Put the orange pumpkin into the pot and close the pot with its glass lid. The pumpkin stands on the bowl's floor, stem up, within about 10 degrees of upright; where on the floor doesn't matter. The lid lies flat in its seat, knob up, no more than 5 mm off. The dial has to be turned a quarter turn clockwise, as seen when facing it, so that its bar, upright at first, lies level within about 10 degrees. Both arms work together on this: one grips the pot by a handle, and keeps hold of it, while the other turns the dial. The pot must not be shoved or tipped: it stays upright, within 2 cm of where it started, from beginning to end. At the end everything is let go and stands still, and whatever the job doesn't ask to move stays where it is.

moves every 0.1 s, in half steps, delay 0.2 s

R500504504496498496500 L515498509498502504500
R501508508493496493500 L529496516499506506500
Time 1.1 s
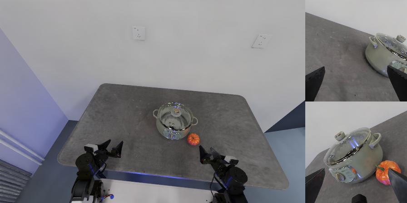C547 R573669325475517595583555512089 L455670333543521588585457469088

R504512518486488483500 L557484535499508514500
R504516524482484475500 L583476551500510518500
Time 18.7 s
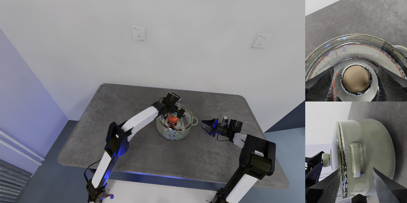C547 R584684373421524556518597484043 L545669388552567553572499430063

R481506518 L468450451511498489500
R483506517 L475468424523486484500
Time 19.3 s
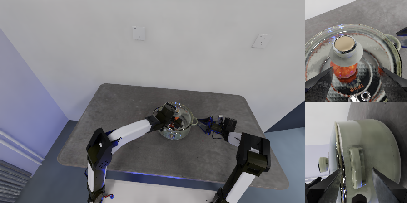C547 R578686377421525556519597484042 L538668370551557565577502437063

R497502508 L481546417532464477500
R501502506 L482560433530464479500
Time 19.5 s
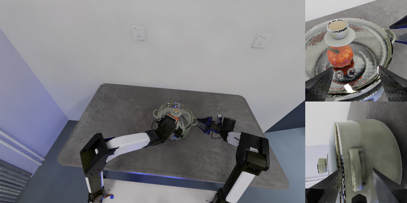C547 R577686378421525556519597484042 L536672360547548574583504445063

R501500506 L484566449528466479500
R502500504 L483562469523472484500
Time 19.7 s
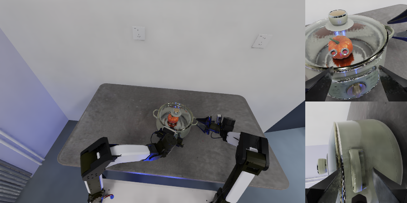C547 R577687378421525556519597484042 L535678351542537583588504454063

R502500504 L486550479517476486500
R502500504 L491532491511484489500
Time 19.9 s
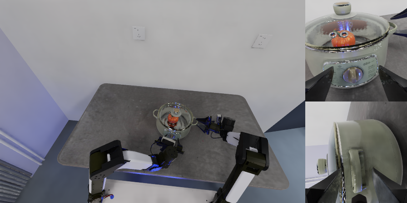C547 R577687378421525556519597484042 L534685347536528589593503462063

L491524493508490495500
L494512497504494498500
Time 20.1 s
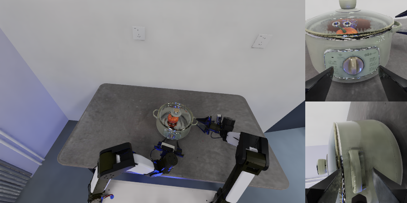C547 R577687378421525557519597484042 L533689345531522593595501468063

L496508496
L496508498
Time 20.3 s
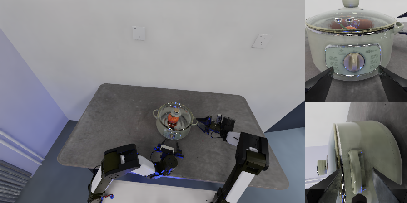C547 R577687378422525557519597483042 L533690345529519594596498471063

L496510498
L496510498
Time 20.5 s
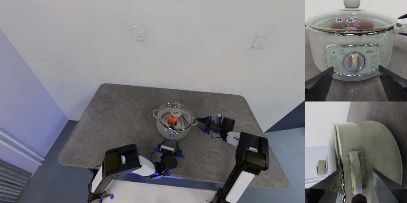C547 R577687378422525557519597483042 L533690345529518594596498471063

L496508498
L498504498
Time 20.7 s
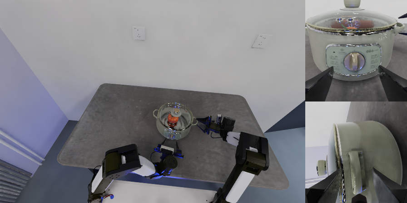C547 R577687378422525557519597483042 L533691345528519594596498471063

hold
hold
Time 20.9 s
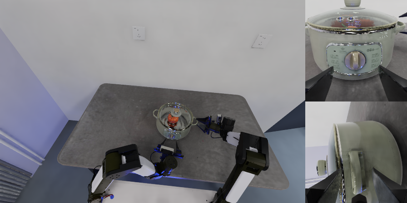C547 R577687378422525557519597483042 L532691344528519594596499472063

hold
hold
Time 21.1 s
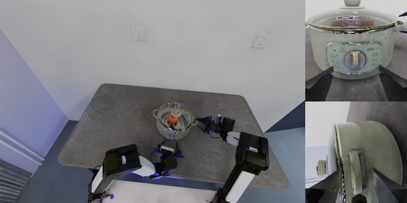C547 R577687378422525557519597483042 L532691344528519594596499472063

R498500500500500500460 L503506510500500502466
R500500500500500500460 L504512520500500502466
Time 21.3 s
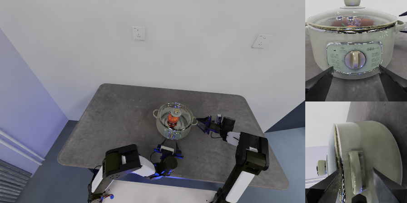C547 R577687378422525557519597483042 L532691344528519594596500472063

R500500500500500500472 L507512530500500500479
R500498500500498500487 L509506529
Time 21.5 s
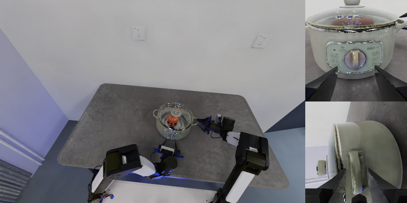C547 R577687378422525557519597483021 L532692345527519594596501472042

R500498500500498500487 L510502525
R500498500500500502487 L510502521
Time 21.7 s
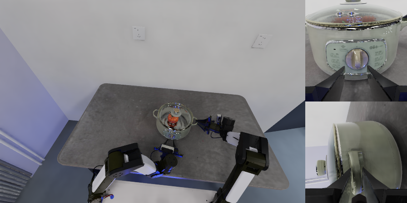C547 R577687378422525557520597484013 L533694349527520594596501472030

L507500515
L505500512
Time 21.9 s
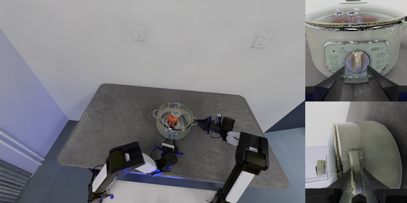C547 R577687379422526557520597484013 L533694350527520594596501472030

L505498508
L504498504
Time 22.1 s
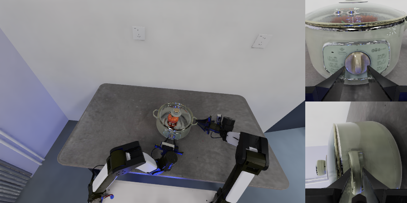C547 R577687379422525557520597484013 L534695351527520594596501472030

L504496502
L504498502
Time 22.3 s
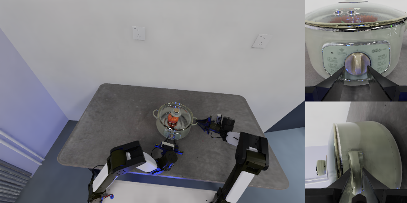C547 R577687379422525557520597484013 L534695352527520594596501472030

L502498502
hold
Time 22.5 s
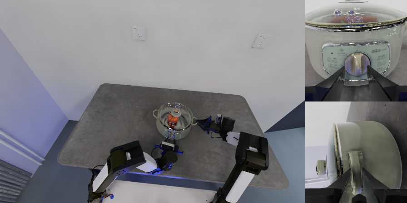C547 R577687379422525557519597484013 L534695352527520594596501472030

hold
hold
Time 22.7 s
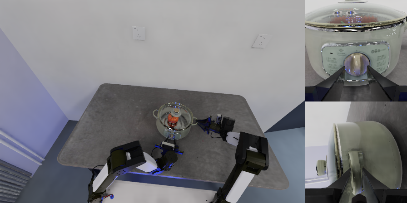C547 R577687379422525557519597484013 L534695352527519594596501472030

hold
hold
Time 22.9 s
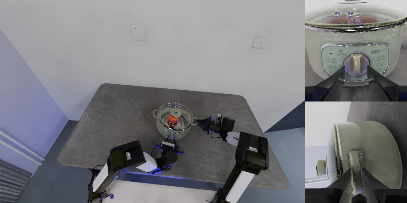C547 R577687379422525557519597484013 L534695352528519594596500472030

L500498500500500500470
L500500500500500500470
L500500500500500500483
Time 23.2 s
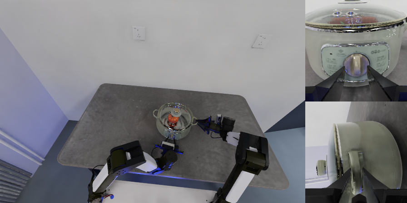C547 R577687379422525557519597484013 L534694352528519594596500472023

L500500500500500500486
L500500500500500500486
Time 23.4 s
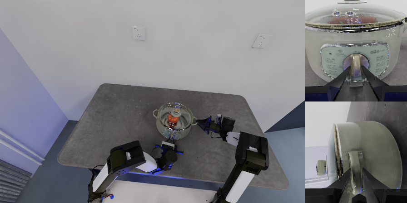C547 R577687379422525557519597484013 L534694352528519594596500471014

L500500500500500500486
L500500500506502524490
L500500500512506547490
L498500500519510581490
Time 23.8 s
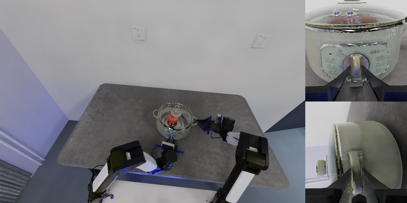C547 R577687379422525557519597484013 L534694352528519594596504471014

L500500500525512600490
L500500500526514614490
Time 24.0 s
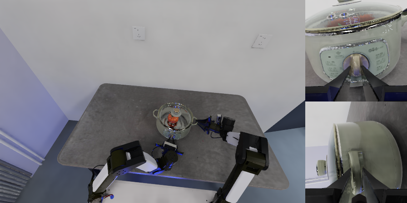C547 R577687379422525557519597484013 L534694352527520594593520470014

L498500500528516618490
L500500500526516614490
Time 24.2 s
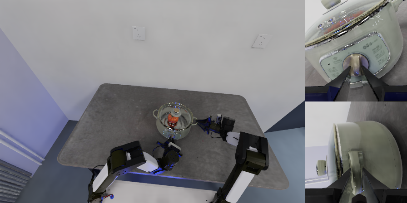C547 R577687379422525557519597484013 L534694352524521595580550468014

L500500500526514610490
L500502500522510590490
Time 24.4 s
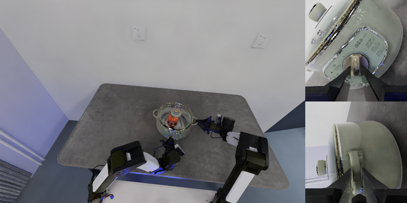C547 R577687379422525557519597484013 L534694352522521595555578470014

L500500500518510571490
L500500500510506545490
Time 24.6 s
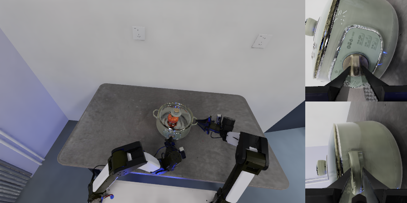C547 R577687379422525557519597484013 L534694352520520596526593475014

L500500500506504526490
L500502500503500512490
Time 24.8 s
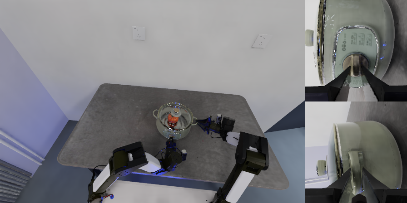C547 R577687379422525557519597484013 L534694352519519596505598479014

hold
hold
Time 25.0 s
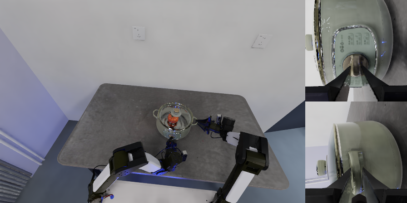C547 R577687379422525557519597484013 L534694352518519596498598481014

hold
hold
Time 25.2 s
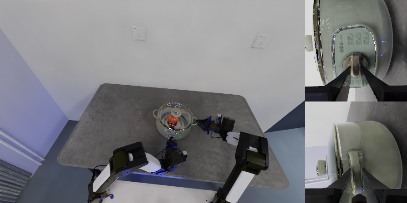C547 R577687379422525557519597484013 L534694352518519596497598481014

R500500500500500500532 L500500500500500498527
R500500500500500500532 L500500500500500500527
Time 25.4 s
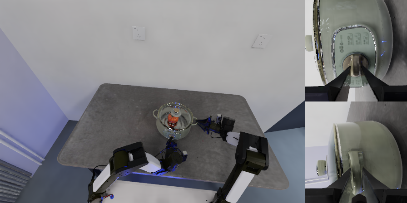C547 R577687379422525557519597484013 L534694352518519597497598481014

R502502500504500496525 L500500500500500500521
R504508502503502494506
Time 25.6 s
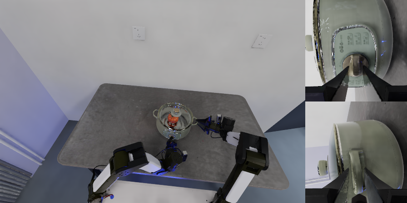C547 R577686378421524556516597482038 L534694352518519597497598481035

R512508497501502494500 L497498490
R519504490 L496496480
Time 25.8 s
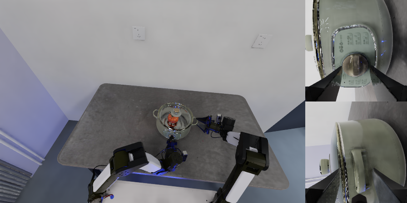C547 R577686378421524556517597483044 L534694352518519597497598481039

R536488475 L492484455
R553476463 L490470435
